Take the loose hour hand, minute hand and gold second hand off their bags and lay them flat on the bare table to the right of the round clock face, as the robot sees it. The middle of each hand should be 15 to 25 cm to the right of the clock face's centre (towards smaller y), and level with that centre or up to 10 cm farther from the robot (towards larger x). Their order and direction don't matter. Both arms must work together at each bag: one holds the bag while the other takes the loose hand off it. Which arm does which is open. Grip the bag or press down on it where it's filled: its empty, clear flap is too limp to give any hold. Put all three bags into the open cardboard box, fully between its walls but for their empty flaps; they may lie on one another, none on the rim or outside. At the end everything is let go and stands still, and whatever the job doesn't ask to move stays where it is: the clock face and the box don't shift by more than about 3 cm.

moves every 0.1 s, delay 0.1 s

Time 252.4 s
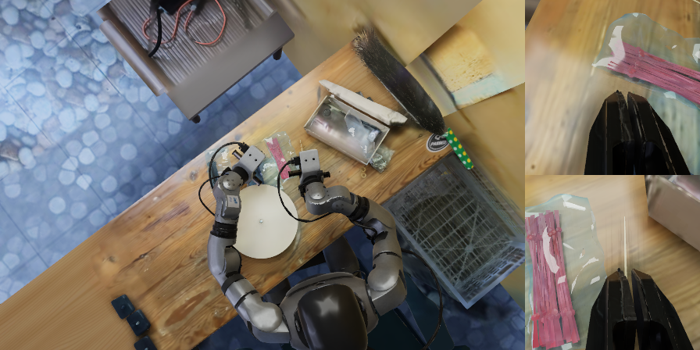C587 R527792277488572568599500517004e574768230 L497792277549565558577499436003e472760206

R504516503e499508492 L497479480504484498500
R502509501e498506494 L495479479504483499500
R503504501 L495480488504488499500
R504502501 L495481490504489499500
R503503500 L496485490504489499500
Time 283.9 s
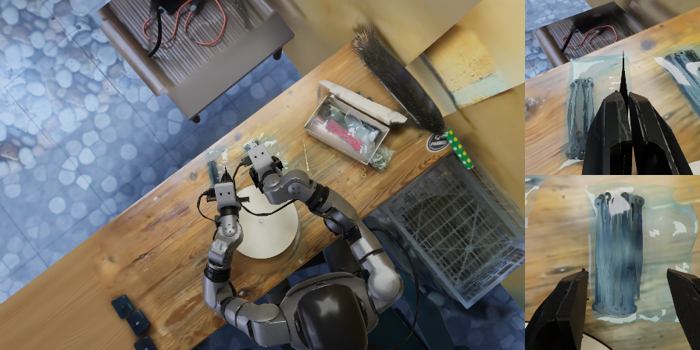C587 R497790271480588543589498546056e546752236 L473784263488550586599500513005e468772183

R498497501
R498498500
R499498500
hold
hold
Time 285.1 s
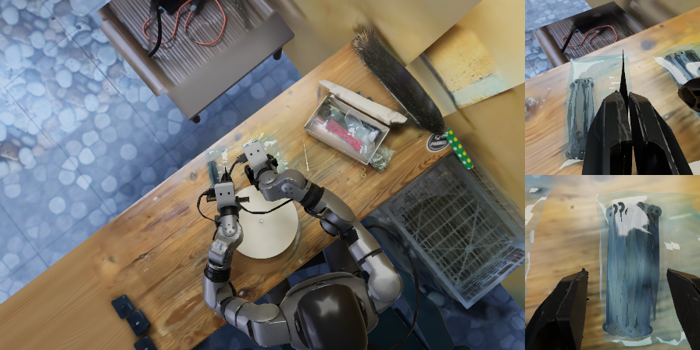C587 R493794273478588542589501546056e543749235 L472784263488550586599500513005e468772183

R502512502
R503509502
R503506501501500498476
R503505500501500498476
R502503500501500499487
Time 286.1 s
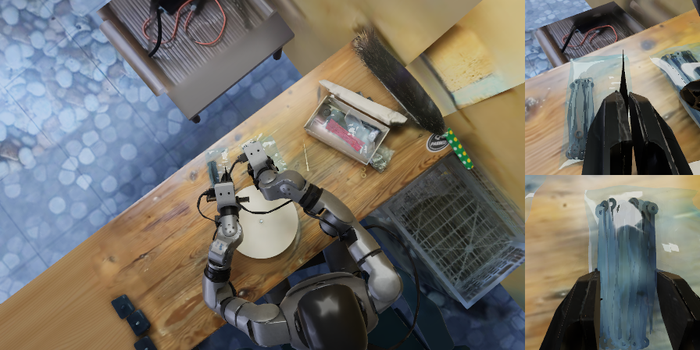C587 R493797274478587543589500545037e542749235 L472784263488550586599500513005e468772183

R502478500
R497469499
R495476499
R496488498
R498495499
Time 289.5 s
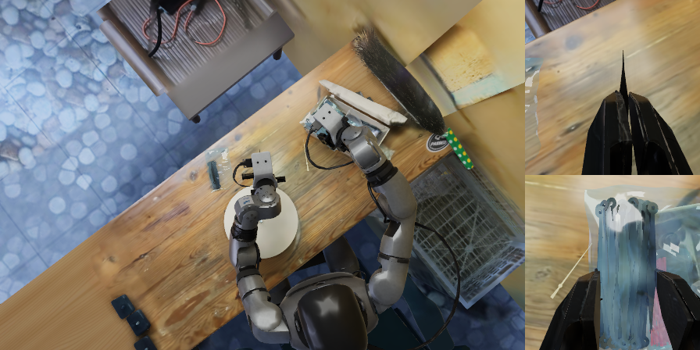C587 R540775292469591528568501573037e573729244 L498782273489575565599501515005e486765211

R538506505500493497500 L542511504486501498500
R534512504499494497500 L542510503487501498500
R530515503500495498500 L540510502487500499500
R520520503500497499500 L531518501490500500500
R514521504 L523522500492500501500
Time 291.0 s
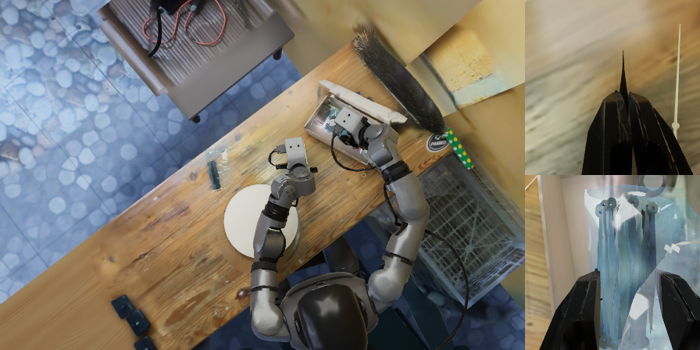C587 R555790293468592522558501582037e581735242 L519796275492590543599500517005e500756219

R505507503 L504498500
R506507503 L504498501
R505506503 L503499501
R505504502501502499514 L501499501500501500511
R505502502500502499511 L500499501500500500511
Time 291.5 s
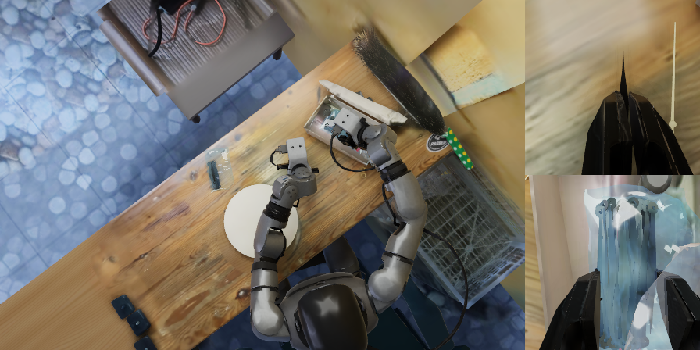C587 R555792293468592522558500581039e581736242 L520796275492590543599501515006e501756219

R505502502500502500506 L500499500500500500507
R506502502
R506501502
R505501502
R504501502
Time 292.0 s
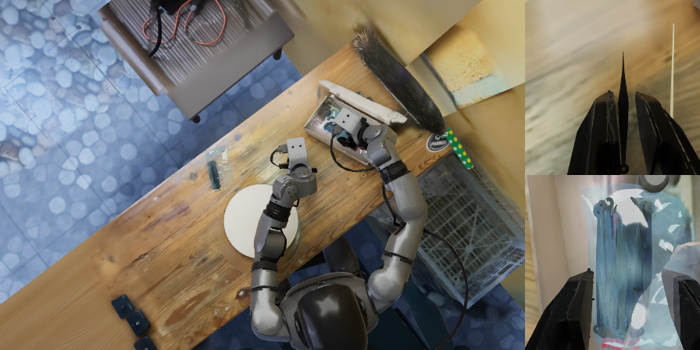C587 R555793293468592523559500581048e581737242 L520796275492590543599501515015e501756219

R502501501
hold
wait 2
L500491500
L499481500
L492476500
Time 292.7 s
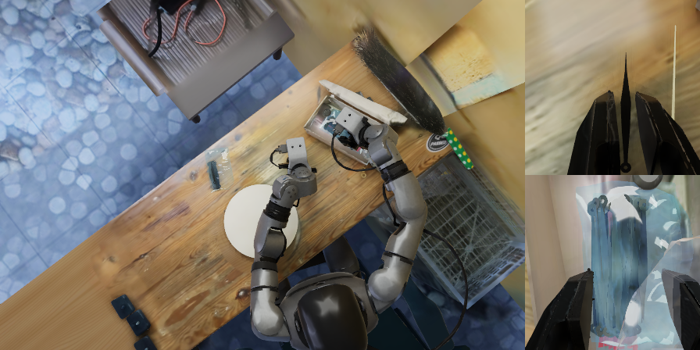C587 R556793294468592523560500580048e581737242 L519795275491590543599502516015e500756219

L484476500502500499500
R500489500 L473484500503500499523
R500478500 L467492500504500499523
R500466499 L465498497504500500513
R500463498 L466498496505501500500
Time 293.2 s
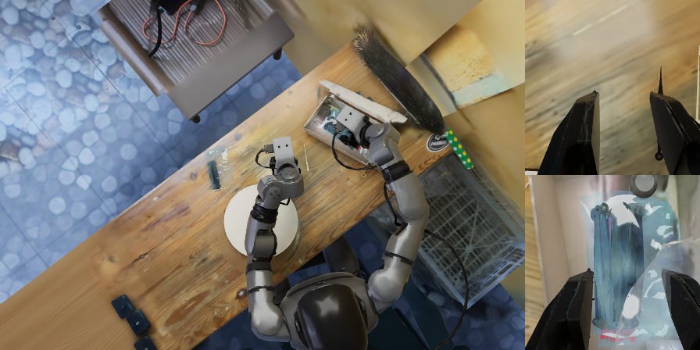C587 R555788294468592524560500580048e582735242 L509788275490588546599502517036e494756218

R489472491503498504460 L466497496505501499500
R478482485505496508460 L466496495505501499500
R464490479507493513472 L468497493504501499500
R458493477508492514492 L468498492504500499500
R457494478508492515500 L467498491504500499500
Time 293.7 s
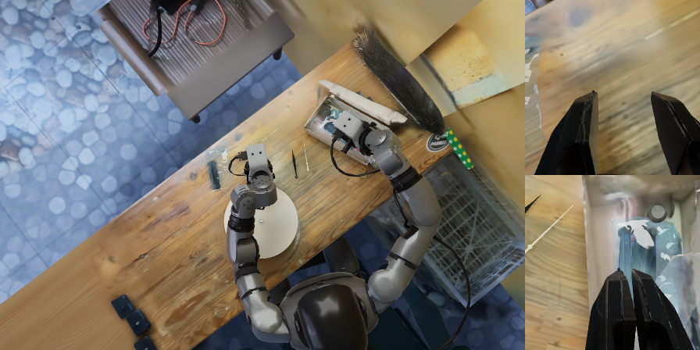C587 R549780289460587528556499583003e587732239 L492788272488585552598503518037e483760213

R456492479509492516500 L466498490505500499500
R457496480509493516500e509523494 L467498489505500499500
R460500481509493516500e507526494 L466498488505500500500
R472494490507495512500 L478497492504500500500
R476492494507496510500 L480497492503499500500
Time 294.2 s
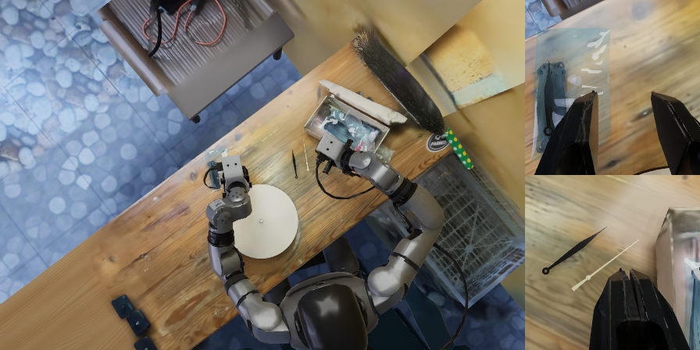C587 R533783279441575530547502588002e592740236 L477788267488582556598502518037e473762205

R478498493506497509500 L481498492503499499500
R477502490505496509500 L476499490503499500500e481495482
R484498494505497507500 L484499494e485494486
R491495499503499504500 L488499496
R497495501 L492501496501499498500
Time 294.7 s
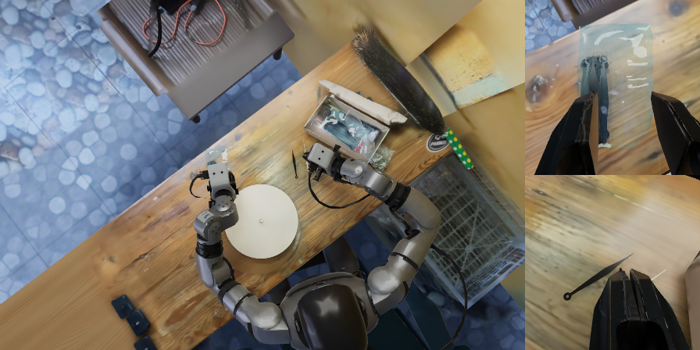C587 R525784276432567531542501591002e593745235 L469788263487579559598502518037e467761199

R498496501 L488500494
R498496501 L488499495502498500500
R499496501 L489498496502498500500
R499496500 L489498497502498500500
R499498500 L490498498502498499500e492494491
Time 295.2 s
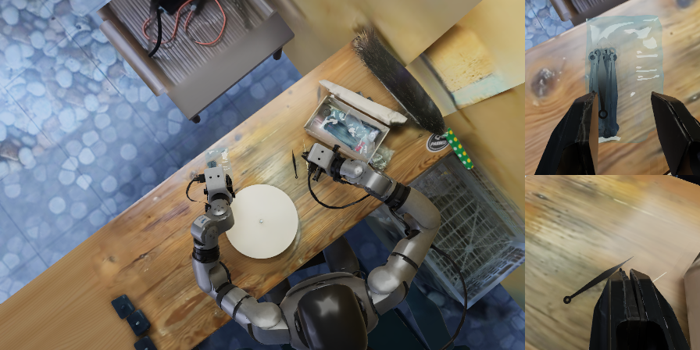C587 R525783276431566532543501590002e593745235 L467788261488579560598501517037e465761196

L489498497502497500500e492494491
L491500497
L497500498
L495499498
L496499499
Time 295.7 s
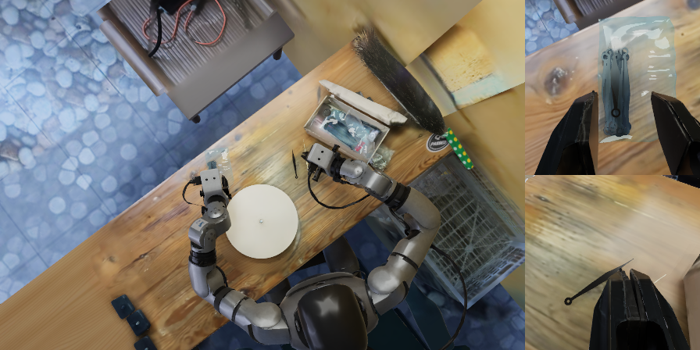C587 R525783276431565532542501591002e593745235 L464788260487578561598502519037e463759194

L496499499
L496499499
L496499499
L497499500
L498499500
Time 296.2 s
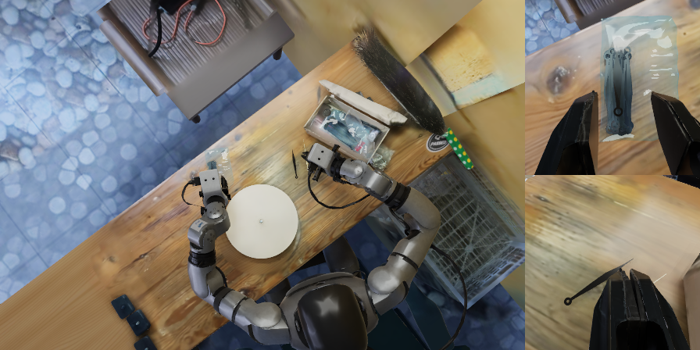C587 R525783276431565532542501591002e593745235 L464788260487578561598502519037e462759193

hold
hold
hold
hold
L497512508500501500500
L495522516
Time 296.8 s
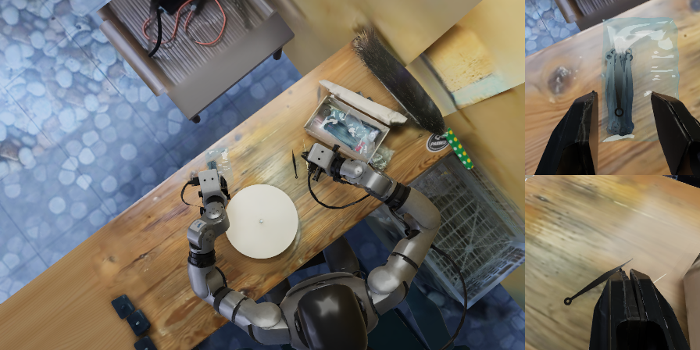C587 R525783276431565532543501591002e593745235 L464788260488578561598500519037e462759193

L492521514
L496516508
L498513504
L501510503
L501507501
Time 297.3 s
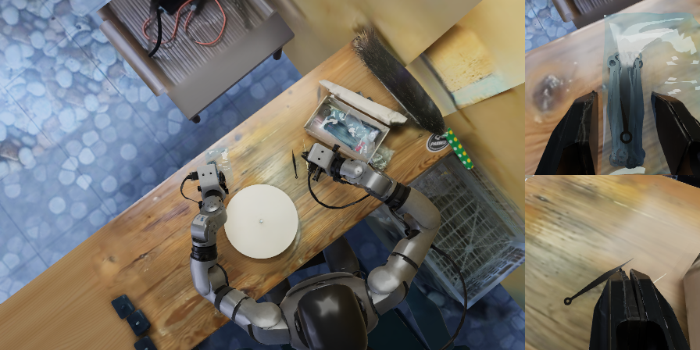C587 R525783276431565532543501590002e593745235 L462796264488578561598500520037e464760195

L501503501500501501476
L501501501500501501476
L501502500500501501487
L501502500500501501494
L501502500500501501494
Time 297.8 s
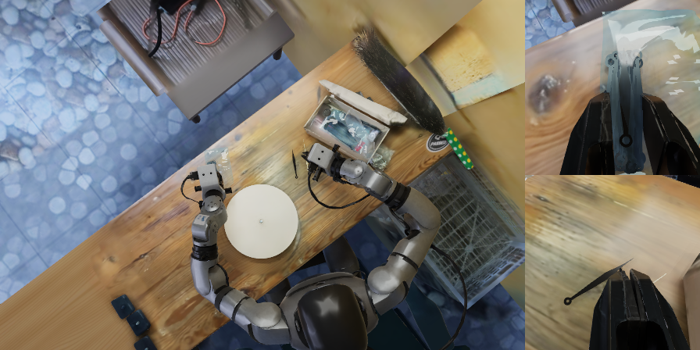C587 R525783276431565532543501590002e593745235 L462797264488578562598500520020e464761194

L501502500499501501495
L501495499499500501505
L501488499
L501477499
L502467502
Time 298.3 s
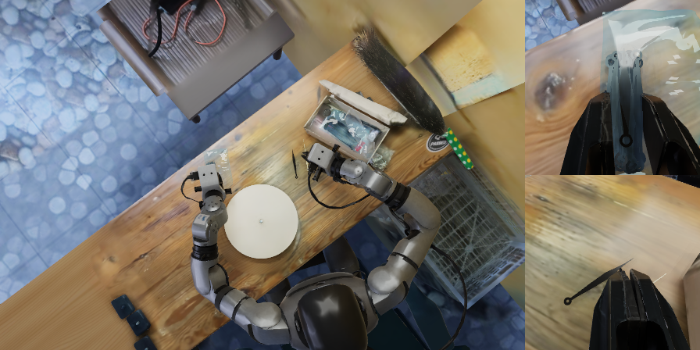C587 R525783276431565532543501590002e593745235 L461795264486579560598502520020e464760195

L501475502
L501487501
L501495501
L500495502
L500495502
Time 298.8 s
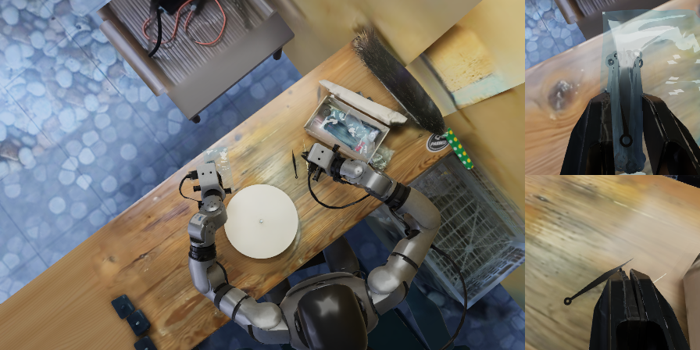C587 R525783276431565532543501590002e593745235 L462789264487579560598502519020e463758196

L500495502
L501495502
L501497501
hold
hold
hold
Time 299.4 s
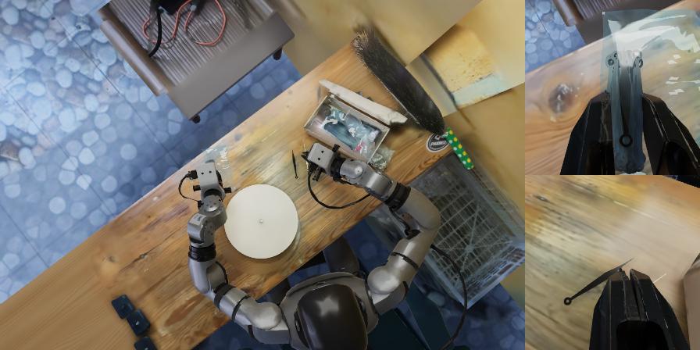C587 R525783276431565532543501590002e593745235 L462788264487578561598501519020e464758197

L510500503500497500500
L520500506500494500500
L530500509500492499500
L531499510500491499500
L533498511501490500500
L533498511501489500500
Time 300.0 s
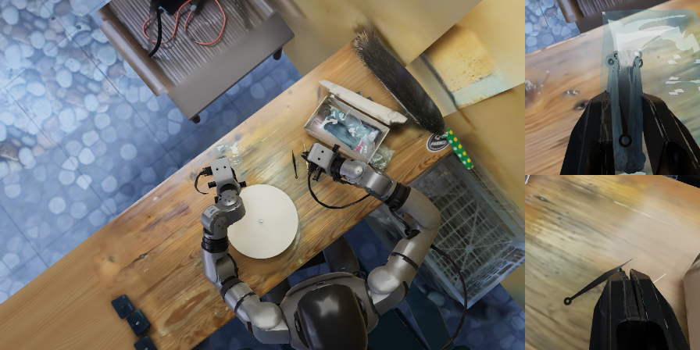C587 R525783276431565532543501590002e593745235 L472788268481578559596501529020e471762202

L534499511500489500500
L534499511500490501500
L534501511499489501500
L532501511500489502500
L525511509500491503500
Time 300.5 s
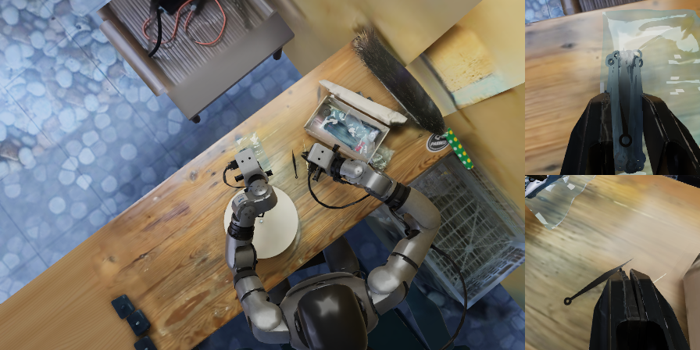C587 R525783276431565532543501590002e593745235 L488788273474578556590499544020e483766209

L517522506500493503500
L509523504500496503500
L505521502e511509496
L503513501e508507497
L503507500
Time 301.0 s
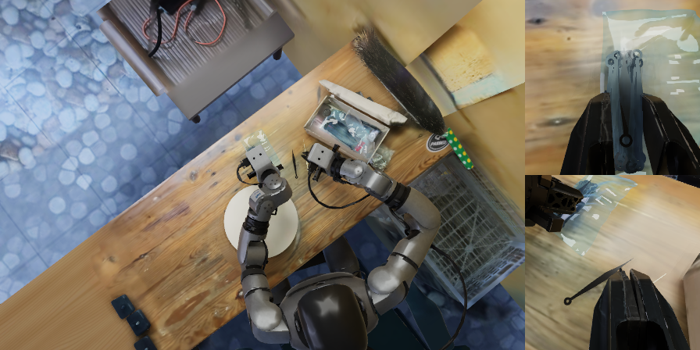C587 R525783276431565532543501590002e593745235 L493795275468579553585500552020e490767211

L503502501501502502514
L503501500501502502513
L505501500500502502508
L505500500
L504500500
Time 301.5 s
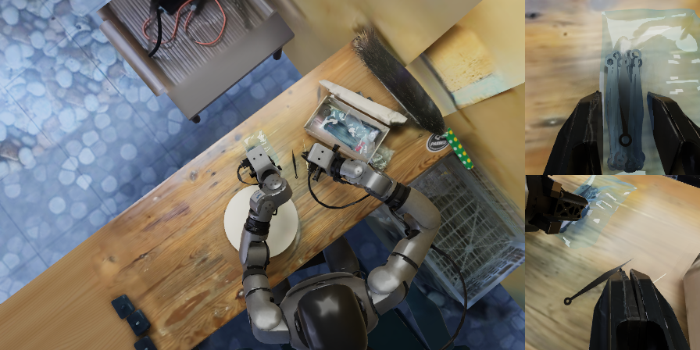C587 R525783276431565532543501590002e593745235 L493796275468578553585500552031e491768210

L503500500
L503500500
L502500500
R490502494502498504500 L501490500
R481505488504496508500 L501481500
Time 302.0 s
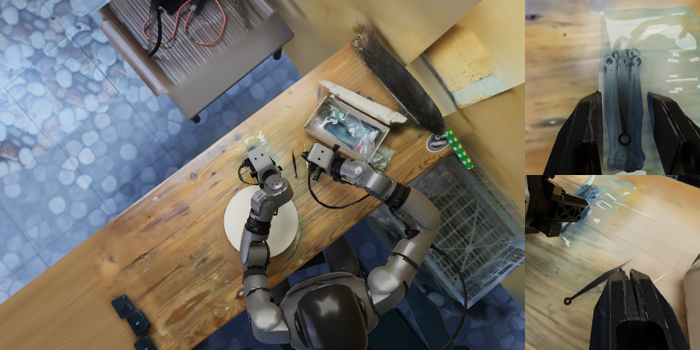C587 R525783276431565532543501590002e592746235 L493796275466577553586503551031e491768211

R473506485505495510500 L501476502495500495500
R471504485506494511500 L501477502490500491500
R481502490504496507500 L501488500490500492500
R484503491504496506500 L502499498489500492482
R483503490503496506500 L501502499489500493482
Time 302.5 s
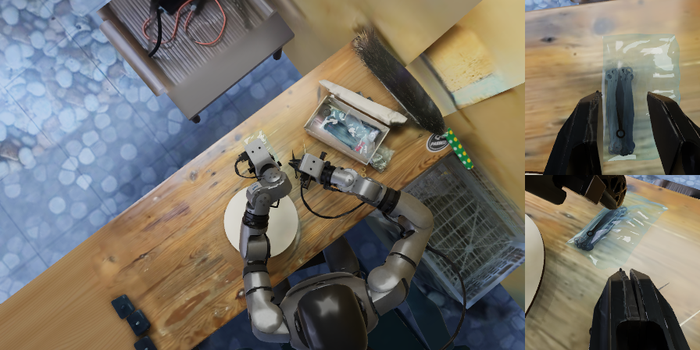C587 R516786271421554531538501593002e591752234 L493787276470583547586502551028e491761216

R482505488503496506500 L501501500489500492489
R489503493502498504500 L501503499493500494500
R491503494502498503500 L500503498496500496500
R491503494502498503500
R490504493502497503500
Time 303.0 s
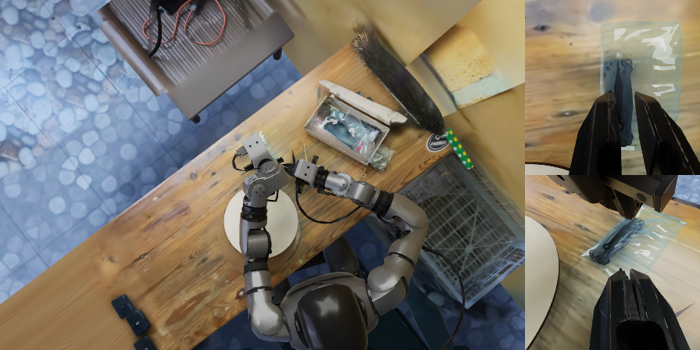C587 R510787268417546530534501594002e589756233 L493788276475589537586503550014e492755218

R492503493501498503500 L501498501
R493503494501498502500 L500498501
R493503493501498502500
R493503494501498502500
R493503494500498502500
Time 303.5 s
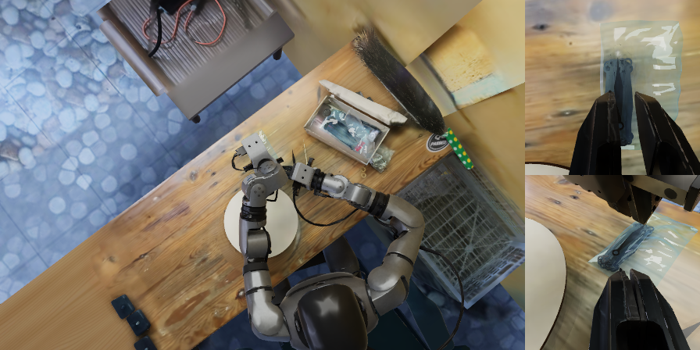C587 R507788266414543529533500595002e588758232 L493788276476590537586502550014e491755219

R494502494
R496502495
R497502495
R497501495
R497501496
R497501495
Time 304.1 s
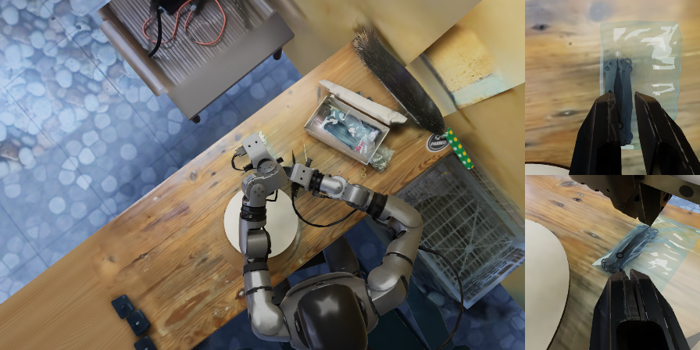C587 R506788266414541529532501595002e587759232 L493788276477590537586502550014e491755219

R498501496
R499500497
hold
hold
hold
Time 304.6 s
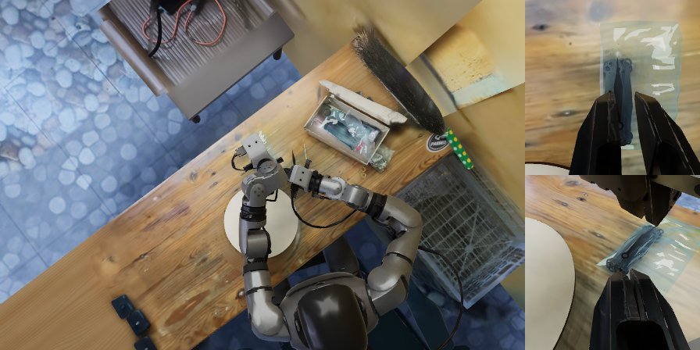C587 R506788265413541528531501595002e587760232 L493788276477590537586502550014e491755219

hold
R493506501 L497505503
R488511502 L494510505500499500500
R488512504 L491512505
R491509505 L491511504
R492507503 L493509504
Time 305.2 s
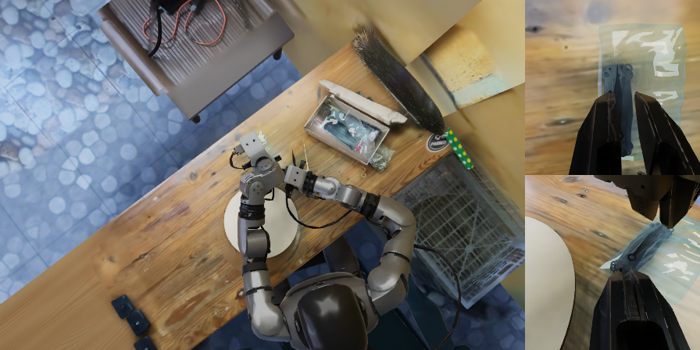C587 R502792265413542528531502595002e583762232 L492790277479590537586499551014e491754219

R494504502 L494506502
R497503502 L496506501
R498503502 L497506500
R498504501 L497507500
R499505501 L498507499
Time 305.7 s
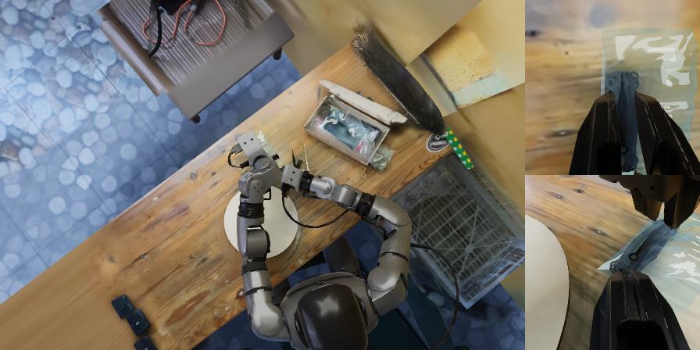C587 R500794265414542528532501595002e581763232 L491793278478590537586500551014e491753219

R500505500 L498509498
R500506500 L499508499
R500505500 L499506500
R501505500 L499505499
R501505499 L499504498
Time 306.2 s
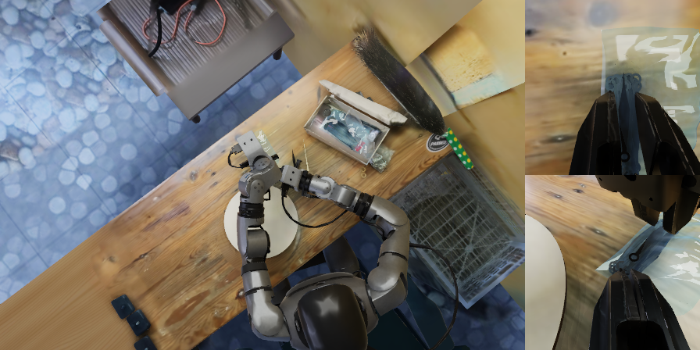C587 R500795266413540529531501595002e580764232 L491795279478590538586500551014e491753219

R501505499 L500504498
R501505499 L500504498
R501505499 L500504498
R502504499 L500504498
R502504499 L500503498
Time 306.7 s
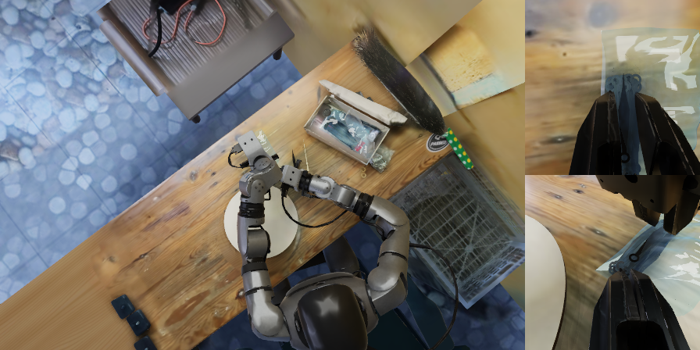C587 R500795266413540529531501595002e580764232 L491795279477590538586500551014e491753219

R502504499 L500503498
R502504499 L500503498
R502503499 L500503498
R501503499 L500503498
R501503499 L500503498499499500493
R501502500 L500502498499499500493
R501502500 L500503498
